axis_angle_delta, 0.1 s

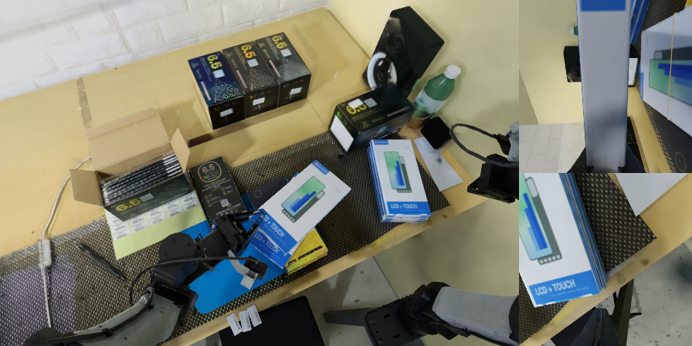R 192 -480 157, 27 5 -96, -58 -79 -20, 0. L 282 -41 129, 32 -94 -11, -6 9 -99, 11. Camera 107 16 701, 42 -14 -90, -32 -95 0

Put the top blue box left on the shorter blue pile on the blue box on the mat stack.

right position: 0.0 -0.1 0.0; rotation: -0.43 0.35 -0.83 0.6
left position: -0.6 3.9 -0.3; rotation: -0.13 -0.30 -0.94 10.1; gripper: 0.5
